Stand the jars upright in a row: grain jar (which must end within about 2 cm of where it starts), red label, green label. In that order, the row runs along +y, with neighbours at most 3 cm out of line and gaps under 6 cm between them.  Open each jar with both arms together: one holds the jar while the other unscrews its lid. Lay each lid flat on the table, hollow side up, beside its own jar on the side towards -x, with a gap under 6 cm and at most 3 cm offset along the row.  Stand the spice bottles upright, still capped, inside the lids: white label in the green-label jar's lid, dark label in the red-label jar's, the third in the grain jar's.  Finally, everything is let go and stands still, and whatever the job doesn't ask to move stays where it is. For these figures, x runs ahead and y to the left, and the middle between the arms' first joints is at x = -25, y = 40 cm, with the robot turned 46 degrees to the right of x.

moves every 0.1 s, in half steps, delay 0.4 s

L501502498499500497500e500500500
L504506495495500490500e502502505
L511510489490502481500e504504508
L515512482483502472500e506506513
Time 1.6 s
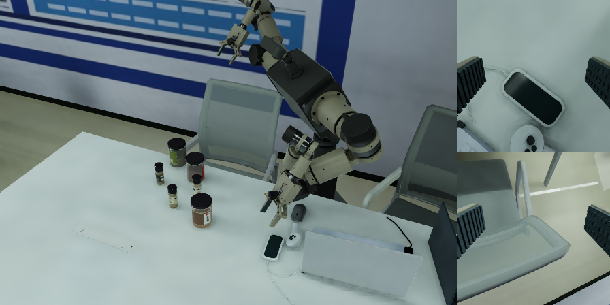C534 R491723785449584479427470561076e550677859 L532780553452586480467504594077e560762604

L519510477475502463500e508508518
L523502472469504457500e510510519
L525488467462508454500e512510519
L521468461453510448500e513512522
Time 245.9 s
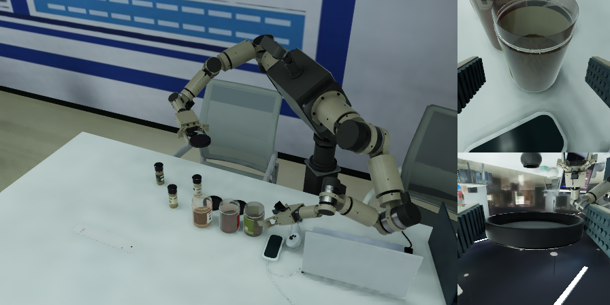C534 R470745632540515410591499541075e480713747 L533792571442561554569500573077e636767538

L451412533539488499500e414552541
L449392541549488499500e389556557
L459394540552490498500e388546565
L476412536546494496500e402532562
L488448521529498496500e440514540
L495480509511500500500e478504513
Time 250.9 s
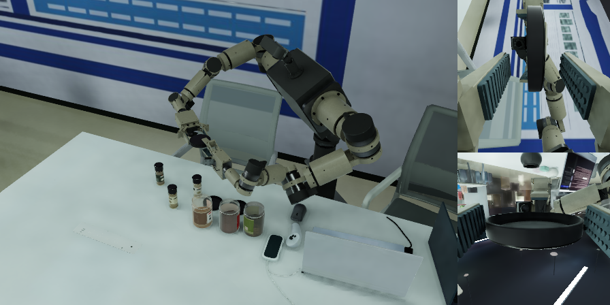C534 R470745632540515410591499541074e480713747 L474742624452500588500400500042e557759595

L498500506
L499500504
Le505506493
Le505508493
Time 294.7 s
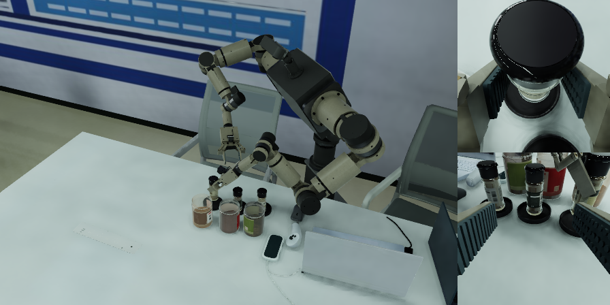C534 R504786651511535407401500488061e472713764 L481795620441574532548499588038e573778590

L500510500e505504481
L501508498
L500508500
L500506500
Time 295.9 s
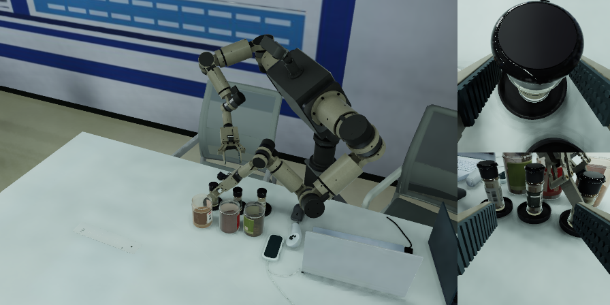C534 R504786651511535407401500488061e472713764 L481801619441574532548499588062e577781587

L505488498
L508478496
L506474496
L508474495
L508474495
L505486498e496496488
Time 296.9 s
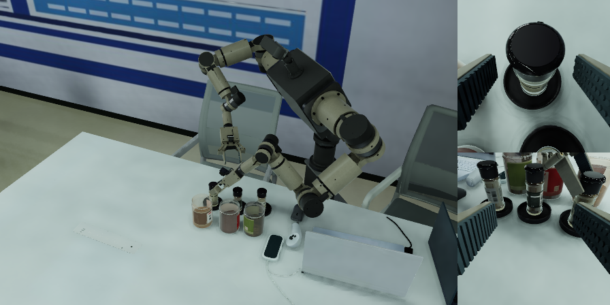C534 R504786651511535407401500488061e472713764 L484795618442574532548499588062e575779586

L508474496
L505484498
L500496500
hold
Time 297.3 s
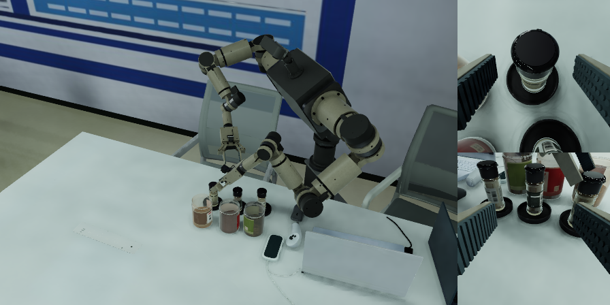C534 R504786651511535407401500488061e472713764 L485790617442575532548499588062e573778584

hold
hold
L503484497e493494495
L515448493504500500500e476478485
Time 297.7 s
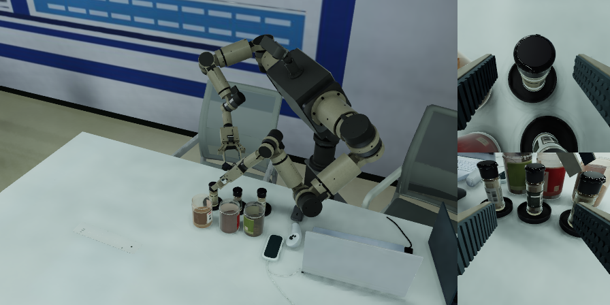C534 R504786651511535407401500488061e472713764 L486788617441574532548499588062e571776584

L530408488506500500500e459458472
L542390479e449442464
L547394471497500501500e451436465
L542414469495500502500e460440470
L525448479e477464481
L510480491e492486493
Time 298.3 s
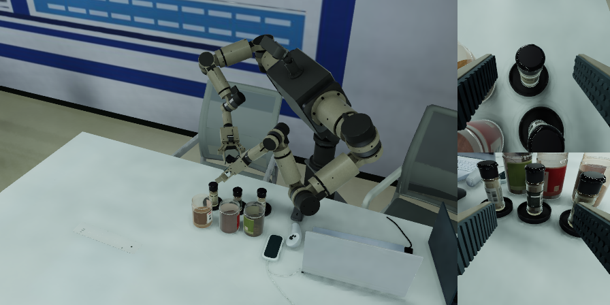C534 R504786651511535407401500488061e472713764 L493771614442574535548496588062e565769579

L501496498
hold
hold
hold
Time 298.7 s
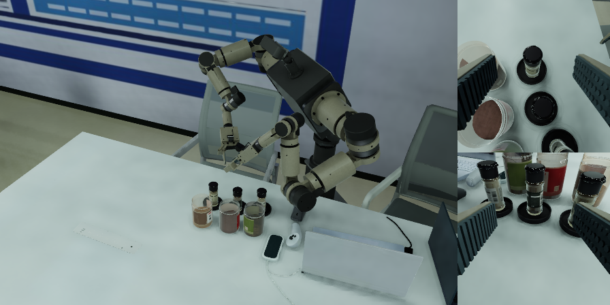C534 R504786651511535407401500488061e472713764 L499759610442574533548499588062e559760575

hold
hold
hold
hold
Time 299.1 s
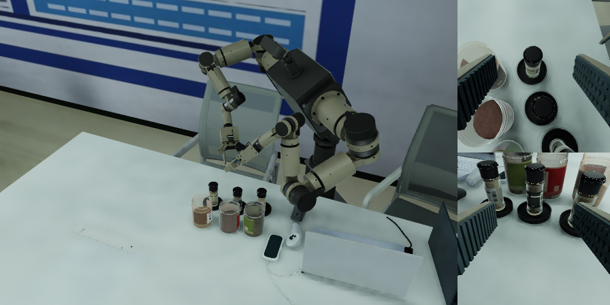C534 R504786651511535407401500488061e472713764 L499759610442574533548499588062e559760575

hold
hold
hold
hold
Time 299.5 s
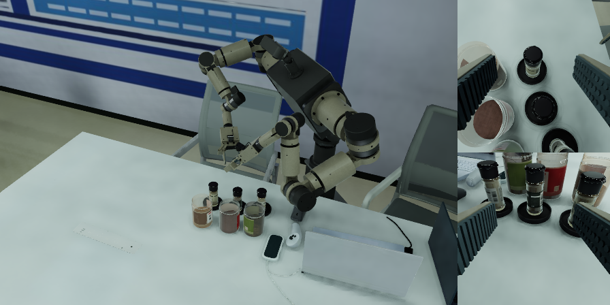C534 R504786651511535407401500488061e472713764 L499759610442574533548499588062e559760575

hold
hold
hold
hold
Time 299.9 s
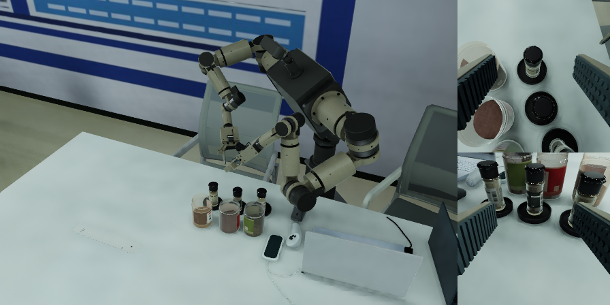C534 R504786651511535407401500488061e472713764 L499759610442574533548499588062e559760575

done
